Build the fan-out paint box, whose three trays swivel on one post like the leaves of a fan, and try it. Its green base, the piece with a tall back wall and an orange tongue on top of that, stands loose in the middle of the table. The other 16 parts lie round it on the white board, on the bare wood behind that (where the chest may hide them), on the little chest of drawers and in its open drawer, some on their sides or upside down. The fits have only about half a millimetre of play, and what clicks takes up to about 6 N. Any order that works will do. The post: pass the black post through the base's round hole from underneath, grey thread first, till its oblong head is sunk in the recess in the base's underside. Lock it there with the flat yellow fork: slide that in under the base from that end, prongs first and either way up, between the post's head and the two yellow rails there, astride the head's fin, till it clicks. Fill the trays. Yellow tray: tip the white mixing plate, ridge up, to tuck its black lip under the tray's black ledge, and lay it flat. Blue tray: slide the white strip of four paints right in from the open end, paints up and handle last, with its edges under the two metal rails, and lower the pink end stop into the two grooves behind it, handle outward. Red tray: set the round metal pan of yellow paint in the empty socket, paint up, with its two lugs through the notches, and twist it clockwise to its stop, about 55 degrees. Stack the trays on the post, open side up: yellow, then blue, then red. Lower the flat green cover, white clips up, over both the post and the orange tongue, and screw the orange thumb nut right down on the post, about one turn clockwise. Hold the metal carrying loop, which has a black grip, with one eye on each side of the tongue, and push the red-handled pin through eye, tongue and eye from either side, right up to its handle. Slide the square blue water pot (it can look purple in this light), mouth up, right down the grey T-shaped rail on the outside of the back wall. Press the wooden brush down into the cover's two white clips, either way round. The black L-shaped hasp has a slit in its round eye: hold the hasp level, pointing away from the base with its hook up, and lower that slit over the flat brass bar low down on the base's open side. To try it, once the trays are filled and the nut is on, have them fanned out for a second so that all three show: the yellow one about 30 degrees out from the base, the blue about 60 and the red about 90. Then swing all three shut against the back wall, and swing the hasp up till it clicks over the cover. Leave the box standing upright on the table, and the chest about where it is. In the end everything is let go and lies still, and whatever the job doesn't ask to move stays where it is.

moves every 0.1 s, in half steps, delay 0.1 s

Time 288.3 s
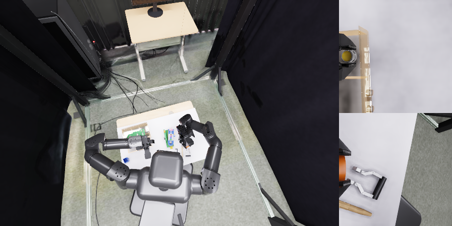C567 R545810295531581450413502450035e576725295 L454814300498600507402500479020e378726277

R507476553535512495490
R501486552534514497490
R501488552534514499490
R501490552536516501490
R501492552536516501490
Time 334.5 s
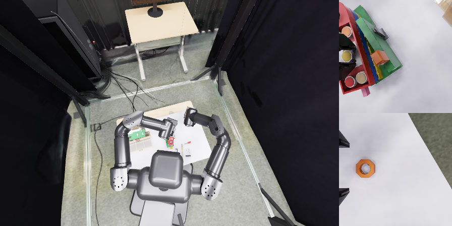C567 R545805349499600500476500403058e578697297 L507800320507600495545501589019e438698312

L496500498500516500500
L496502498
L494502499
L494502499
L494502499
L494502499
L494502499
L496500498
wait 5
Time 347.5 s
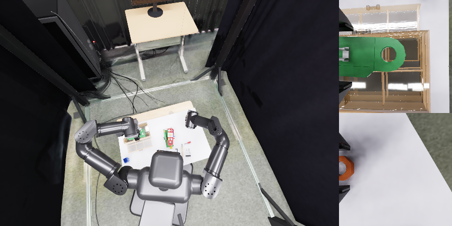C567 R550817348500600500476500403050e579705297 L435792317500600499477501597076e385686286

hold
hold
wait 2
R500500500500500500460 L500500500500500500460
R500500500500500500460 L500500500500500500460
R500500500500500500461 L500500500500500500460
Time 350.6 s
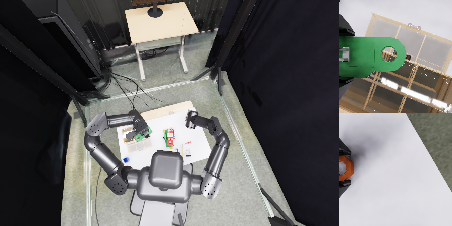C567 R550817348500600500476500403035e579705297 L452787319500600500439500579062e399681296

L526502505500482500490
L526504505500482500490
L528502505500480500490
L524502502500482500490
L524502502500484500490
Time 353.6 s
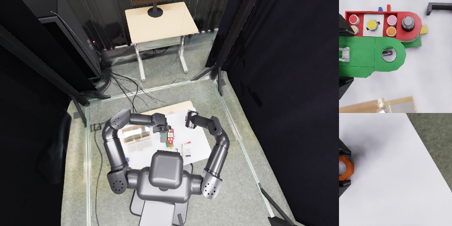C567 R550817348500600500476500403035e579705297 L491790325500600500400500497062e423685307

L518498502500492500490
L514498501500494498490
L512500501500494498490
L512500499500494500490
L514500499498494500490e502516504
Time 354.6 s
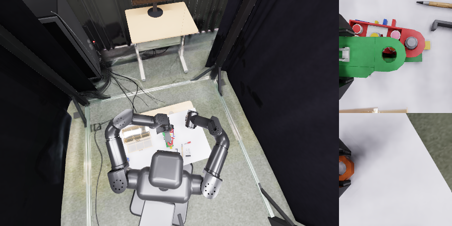C567 R550817348500600500476500403035e579705297 L496791325500600500401500485062e426688309

L508500499498496500490
L508500501
L508498501500496498490
L508498499e496512502
L508498499500498500490e496514502
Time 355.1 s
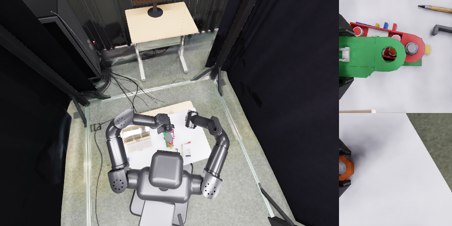C567 R550817348500600500476500403035e579705297 L497791325500600500402500482062e426689309

L508500499500496500490
L508498501
L508498499500498498490
L508498501500496498490
L508500501
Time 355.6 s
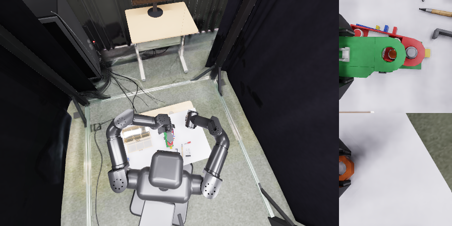C567 R550817348500600500476500403035e579705297 L498791326500600500402500479062e426691310

L506500499
L504498498
L504498498
L504498498
L504498498
L504498498
L504498498
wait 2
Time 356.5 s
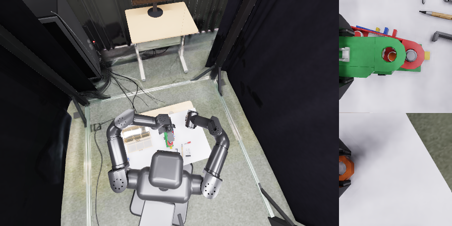C567 R550817348500600500476500403035e579705297 L499791325500600500402500479062e427691310

hold
L501500494
L503500488
L503500486
L503498486
L503498488
L503498490
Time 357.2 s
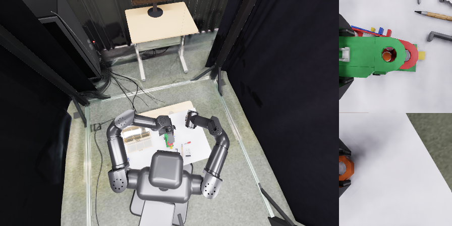C567 R550817348500600500476500403035e579705297 L500791322500600500402500479062e427691310

L503498494e494512501
L503498494e492514501
L503500492
L501500492
L500500496
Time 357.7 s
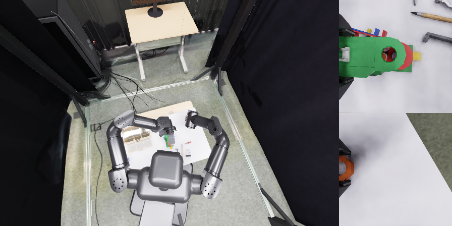C567 R550817348500600500476500403035e579705297 L501791320500600500402500479062e427692310

L500500496
L500500496
L501500494
L503500494
L503500494e494510501
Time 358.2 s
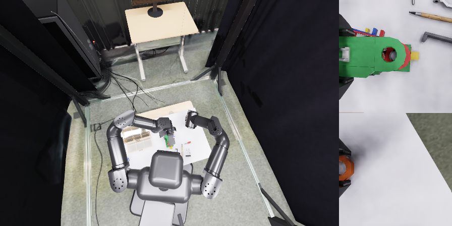C567 R550817348500600500476500403035e579705297 L501791319500600500402500479062e426693310

L500500496500502498490e492512501
L500500496
L500500496
L501500494
L501500494
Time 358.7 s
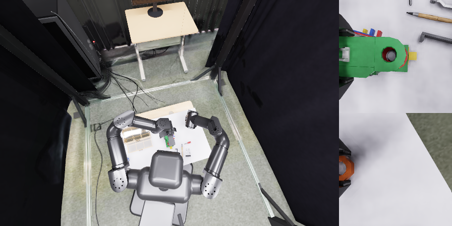C567 R550817348500600500476500403035e579705297 L501791318501600500402501479063e426694310

L500500496
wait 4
L500502500
L500504500
L500504500
L500506500
L500506502
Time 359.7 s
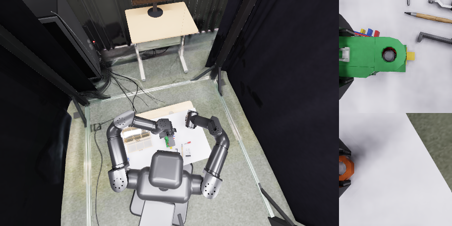C567 R550817348500600500476500403035e579705297 L502792317501600500402501480063e426694310

L498506502
L498506502
L498506502
L498506502
L498508500e496516502
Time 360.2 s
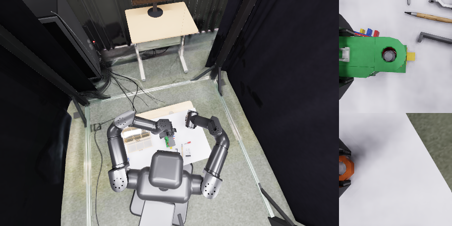C567 R550817348500600500476500403035e579705297 L501793317501600500402501479063e426695310

L498508500e496518502
L500506500
hold
hold
hold
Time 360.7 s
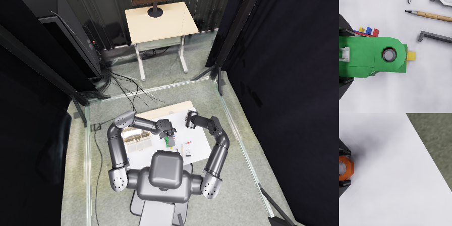C567 R550817348500600500476500403035e579705297 L501794317501600500402501479063e426697310

hold
L500504500
L500508500
L500510500
L500512500
L498510500
L498510500
L498510500
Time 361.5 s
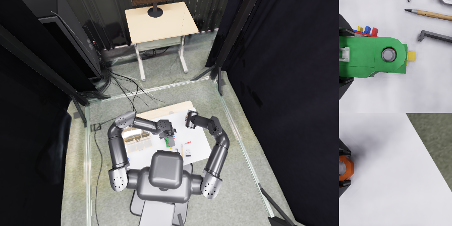C567 R550817348500600500476500403035e579705297 L501796317501600500402501480063e426698311

L498508500
L500508500
L500508500e498516502
L498506500e496516502
L500504500
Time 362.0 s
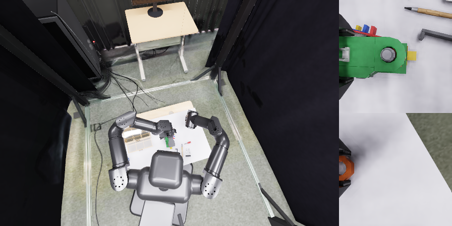C567 R550817348500600500476500403035e579705297 L501798317501600500402501480063e426700311

L500504500
L500506500
L500506500
L498506500
L498506500
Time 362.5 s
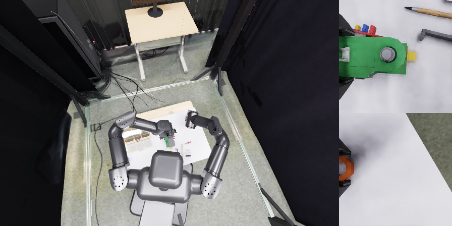C567 R550817348500600500476500403035e579705297 L501799317501600500402501480063e426701311

L498508500
L498508500
L498506500
L498506500
L498506500e498512500
L498506500e498512500
L498506500
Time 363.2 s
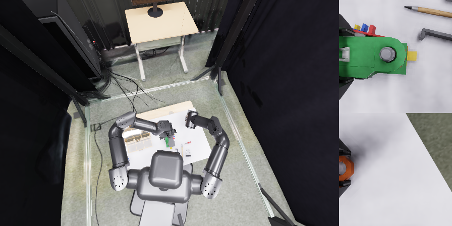C567 R550817348500600500476500403035e579705297 L501799317501600500402501480063e426702311

L498506500
L498506500
L498506500
L498506500
L498506500
L498506500
L498506500
L498506500
L498506500
R496488498500496500490 L498506500498500500514
R495476493500494500490 L498506500498500500509
R494468495500494500490 L498504500500500500507
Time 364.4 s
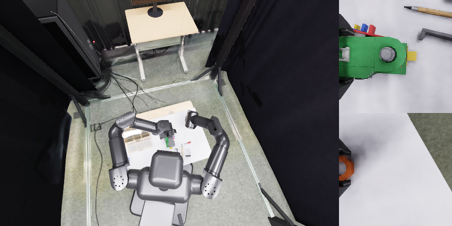C567 R549816347500600500478500402035e579703297 L502800317501600499402501480070e426703311

R496466498500494500490
R496466498500492500490
R491474493502488500490
R485482487502482500490
R482486482500478500490
